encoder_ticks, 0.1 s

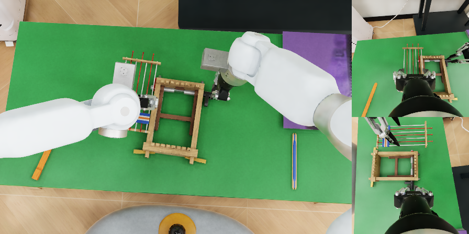R joints 20 75 -101 58 57 -22 -41, 563 -71 276, -1 20 -98, 100 -6 -2, 16. L joints -12 -50 76 -98 -131 17 -56, 522 136 326, 37 -2 -93, -6 -100 0, 86. Camera 172 -2 1461, 26 2 -97, 9 -100 0
2281,2900,898,2711,2700,1794,1581,16,1916,1481,2912,936,558,2245,1409,86

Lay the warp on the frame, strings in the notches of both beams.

2281,2900,898,2711,2700,1794,1581,0,1963,1410,2864,903,556,2188,1316,45
